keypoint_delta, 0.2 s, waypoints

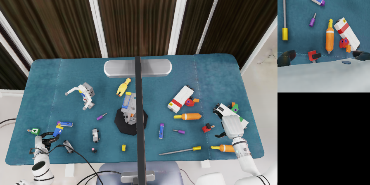R 376 1054 414, -52 78 36, -8 -47 88, 106, tips -15 67 144, -23 161 147, -24 69 86, -40 74 74, -55 78 62. L -421 1092 374, 56 47 68, -82 42 39, 27, tips -13 95 120, 3 121 150, 10 72 83, 28 75 80, 45 79 71. Camera 1238, -1 87 49, 100 1 0

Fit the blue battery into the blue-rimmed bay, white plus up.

R479485506499493497484507475t500505498i499495501 L511495504533478488487498510t500500500i500500500
